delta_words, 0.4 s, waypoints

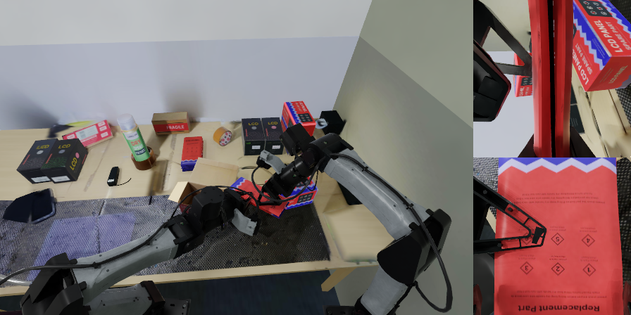R 88 566 381, -57 82 0, 49 34 81, 94. L 36 588 381, 71 32 63, -18 95 -27, 15. Camera 810, -1 73 68, 100 1 0

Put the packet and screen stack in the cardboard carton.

R right 31 up 10 near 21 tipaway 21 ccw 7 tipright 1 close 47 L left 7 up 6 away 1 tipnear 1 ccw 1 tipright 1 close 15
